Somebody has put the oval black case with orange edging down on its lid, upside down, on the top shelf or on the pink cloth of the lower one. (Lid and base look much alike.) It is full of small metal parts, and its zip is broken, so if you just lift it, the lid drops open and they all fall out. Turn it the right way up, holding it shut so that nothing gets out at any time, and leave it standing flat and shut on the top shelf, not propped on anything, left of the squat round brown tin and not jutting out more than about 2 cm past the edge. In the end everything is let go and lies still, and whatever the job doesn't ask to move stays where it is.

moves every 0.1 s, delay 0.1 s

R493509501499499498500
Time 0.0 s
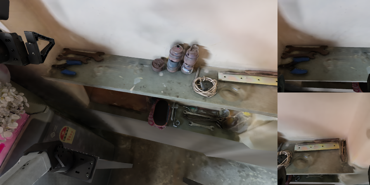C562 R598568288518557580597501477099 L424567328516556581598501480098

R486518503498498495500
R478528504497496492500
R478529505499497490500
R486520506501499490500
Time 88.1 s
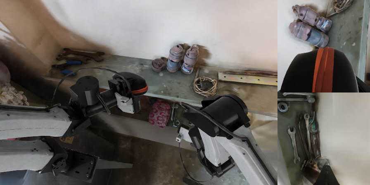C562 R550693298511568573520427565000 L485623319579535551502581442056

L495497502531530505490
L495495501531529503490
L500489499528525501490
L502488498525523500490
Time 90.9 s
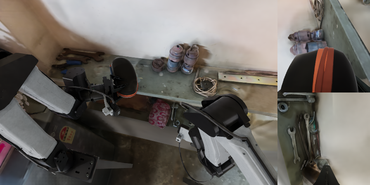C562 R550693298511568573520427565000 L477629323593524527477597490056

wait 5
L500508501499500499490
L500513501
L500514501
L500513501
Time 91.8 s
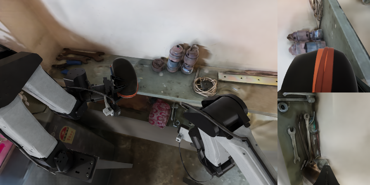C562 R550693298511568573520427565000 L477633323593525527477597488056

L500508503
L501508504
L500506503
L500506503
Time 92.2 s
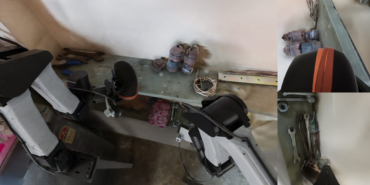C562 R550693298511568573520427565000 L477635323593525527477597489056

L500507502
L500508501
L500508500
L499507500
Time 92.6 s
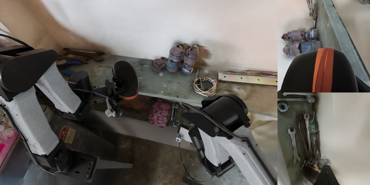C562 R550693298511568573520427565000 L477636324593523527478597491056

L499507499
L499507499
L499507499
L499507499497500500490
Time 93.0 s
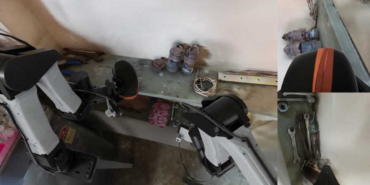C562 R550693298511568573520427565000 L478636324593523527478597492056

L499507498497500500490
L499506498496499500490
L499506498496499501490
L499506498496499501490
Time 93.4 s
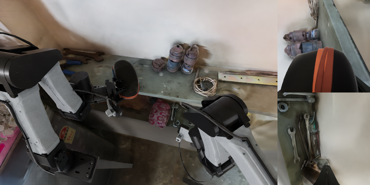C562 R550693298511568573520427565000 L478636324594522527479598493056

L499506498496499501490
L499506498496499501490
L499506498496499501490
L499506498497499501490
L499506498497499501490
L499506498497500501490
L499505498497500501490
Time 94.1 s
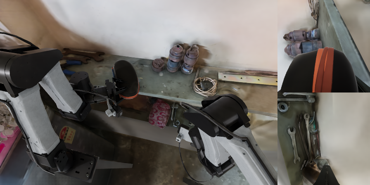C562 R550693298511568573520427565000 L478636324594522527480598493056

L499505498497500501490
L499505498497500501490
L499504498
L499504498
L499504498
L499504498
L499504498
L499504498
L499504498
L499504498
L499504498
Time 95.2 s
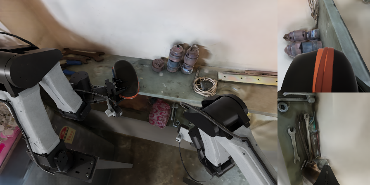C562 R550693298511568573520427565000 L478636324594522527480598493056

L499504498
L499503497
L498502495
L498502495498499501514
L499502496499499501508
L499502496499500501513
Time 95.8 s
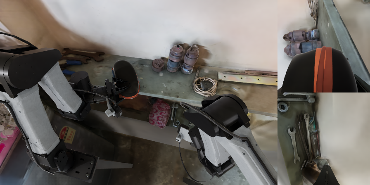C562 R550693298511568573520427565000 L477637323593523527479597490064

L502494501504500499506
L502493501504500499516
L502491502505501498512
L502490504506501498520
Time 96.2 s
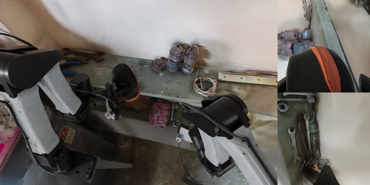C562 R550693298511568573520427565000 L476640322592527527476596484081

L503487505507501497514
L504487504508502497507
L503487505508501497500
L502488505507501497500
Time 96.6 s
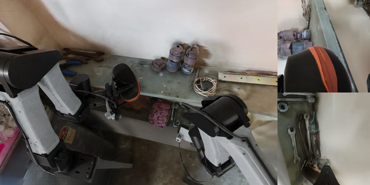C562 R550693298511568573520427565000 L476639322592527527477596485098

L502491503505501498500
L502494502503501498500
L501496500
L501498500
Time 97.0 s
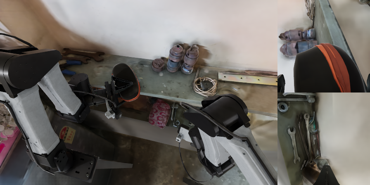C562 R550693298511568573520427565000 L476637323593524528478597490098

hold
hold
L500502500
L500502500
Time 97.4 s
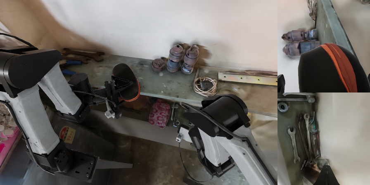C562 R550693298511568573520427565000 L477637323593523528479597491098

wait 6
L497502494499499501500
L495502488498498502500
L493501478498497505500
L493498473499496508500
L495492475501495510500
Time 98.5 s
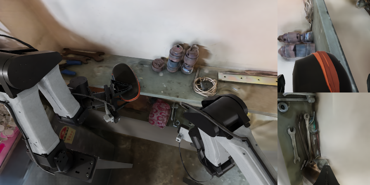C562 R550693298511568573520427565000 L475638316592528527476596484098

L496490478501494512500
L496489484499493512500
L495489488497493512500
L494489492495493511500
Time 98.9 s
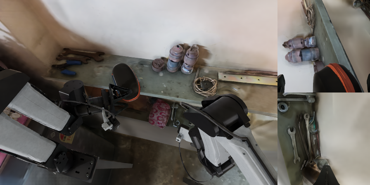C562 R550693298511568573520427565000 L476629311590532531470595489098

L494491492492494511500
L494501495491495509500
L495508498492496508500
L495514498493497506500
